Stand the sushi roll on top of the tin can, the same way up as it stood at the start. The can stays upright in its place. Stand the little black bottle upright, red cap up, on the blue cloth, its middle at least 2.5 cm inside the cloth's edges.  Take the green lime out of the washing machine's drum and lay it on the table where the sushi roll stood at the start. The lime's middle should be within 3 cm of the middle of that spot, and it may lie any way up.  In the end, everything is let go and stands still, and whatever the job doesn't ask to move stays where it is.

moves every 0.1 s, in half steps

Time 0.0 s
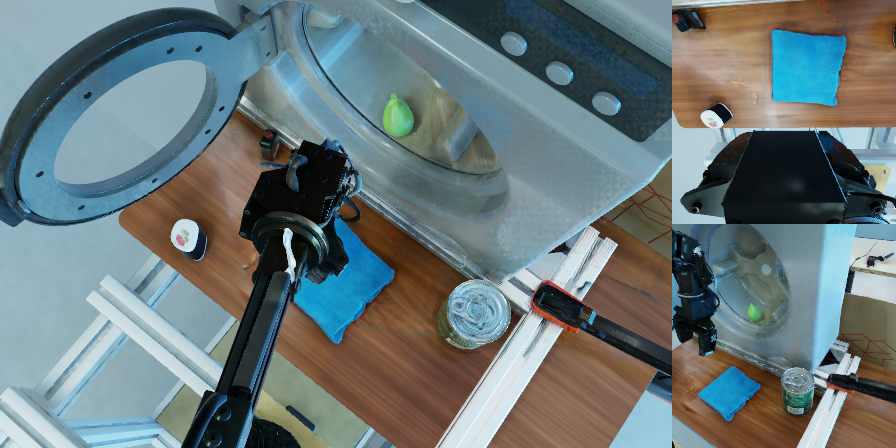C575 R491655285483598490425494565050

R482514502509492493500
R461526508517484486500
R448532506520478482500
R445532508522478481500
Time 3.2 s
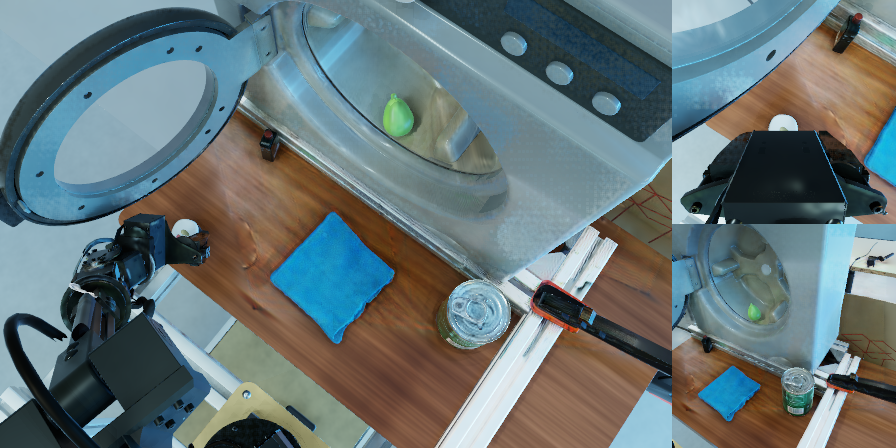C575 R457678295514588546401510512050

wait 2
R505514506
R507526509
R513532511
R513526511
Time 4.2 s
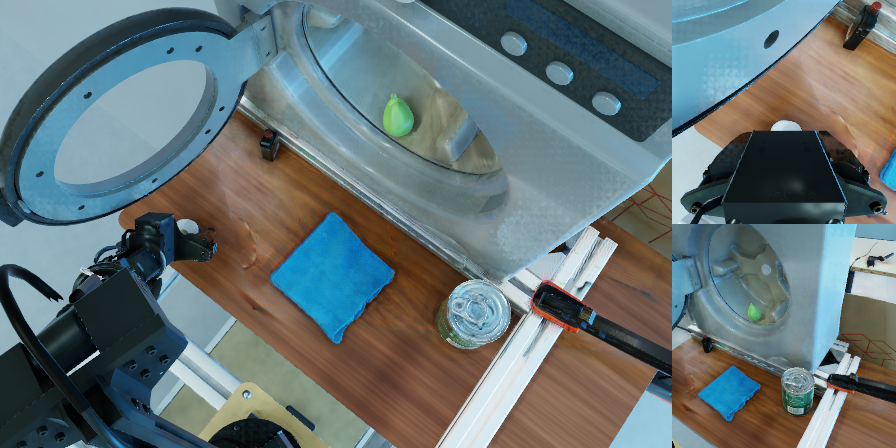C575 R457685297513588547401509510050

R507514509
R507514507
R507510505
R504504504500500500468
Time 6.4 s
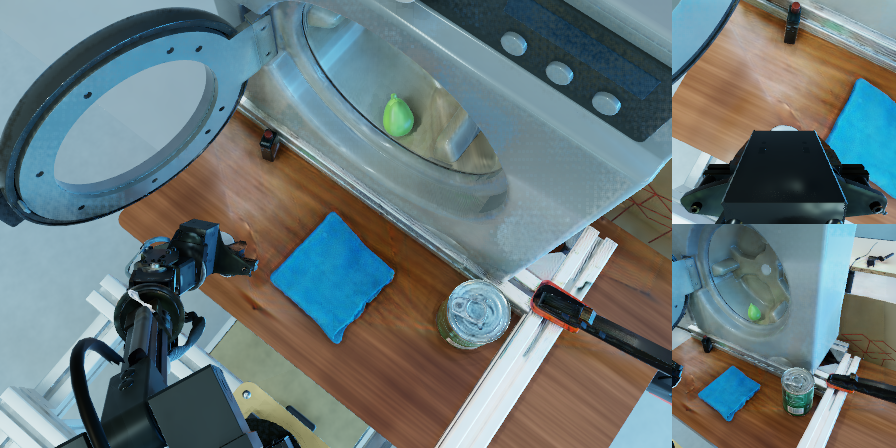C575 R472676291517590541403507524027

R549484489500516500490
R549482491502516500490
R559480487502518498490
R575476484502524498490
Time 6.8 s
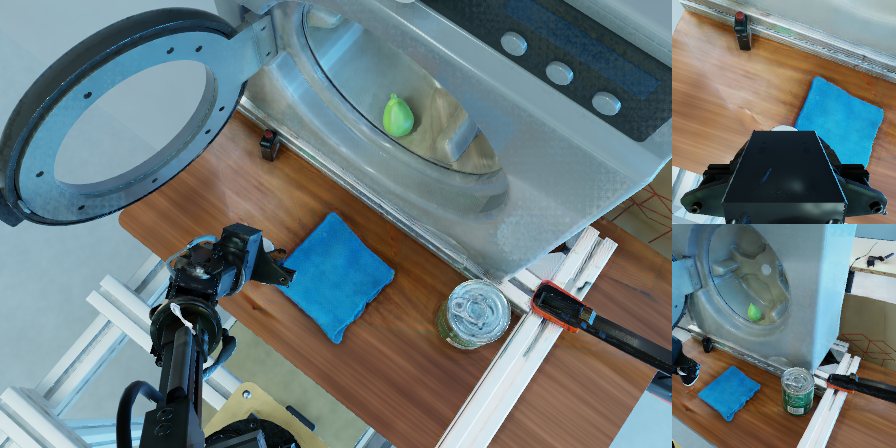C575 R483673289522590539407508535027

R549484489502516500490
R551482488502518500490
R561480485502520498490
R575476484504526498490
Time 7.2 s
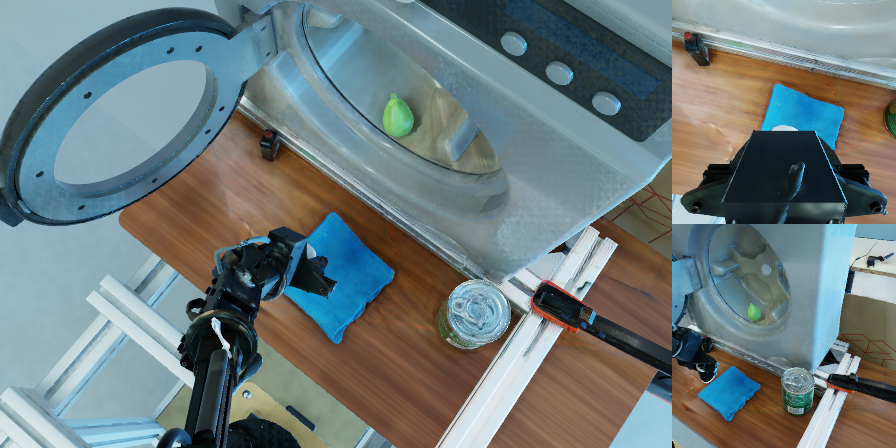C575 R494670286527589536412508546027

R551484488502516498490
R551486486502518500490
R561484483500520498490
R574478482502526498490
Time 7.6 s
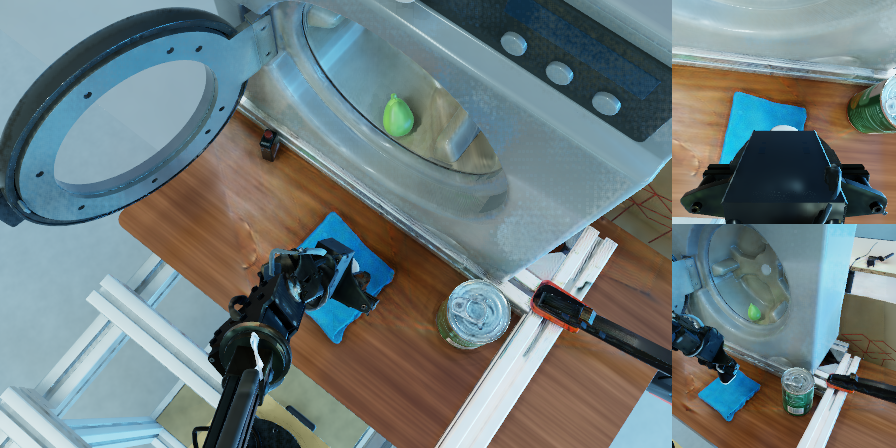C575 R505668282532590531418510556027

R551484486502518500490
R553482488504520498490
R561482485504520498490
R574480482504524498490
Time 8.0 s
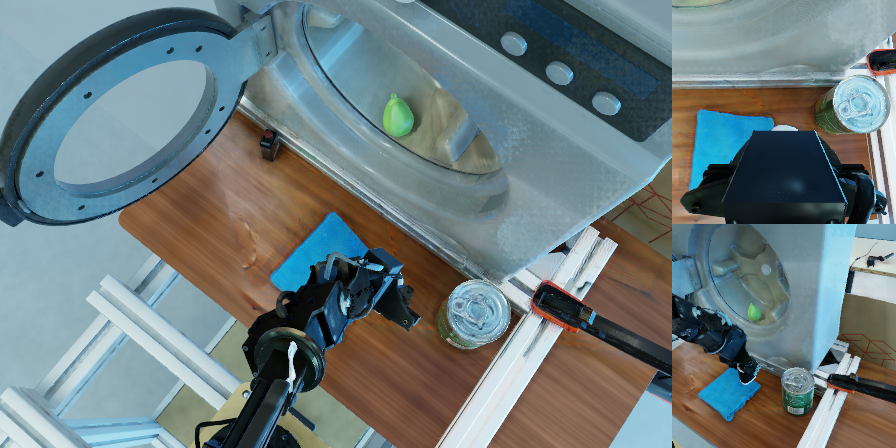C575 R516666279536589527426510566027

R551484488504518498490
R551486488504516500490
R561484487504518500490
R571482484504524500490
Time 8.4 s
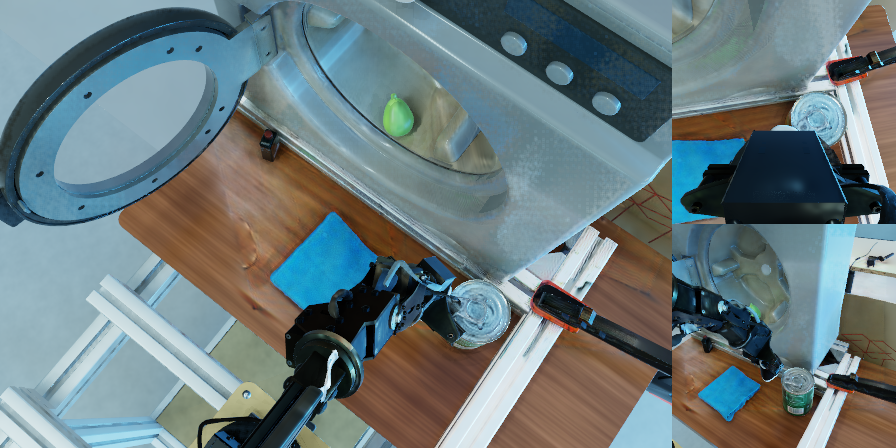C575 R527662276541588524435509575027

R549490489500516500490
R539502490500512500490
R537510490500508500490
R535512490500508500490
